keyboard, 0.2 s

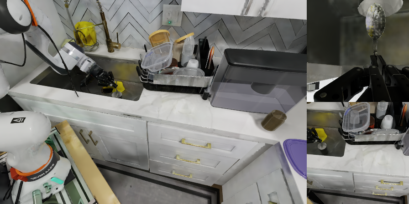R -237 598 690, 78 51 -36, 42 0 91, 7. Camera 782, 0 73 68, 100 0 0

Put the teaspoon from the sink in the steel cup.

> a3 f24 w2 x6
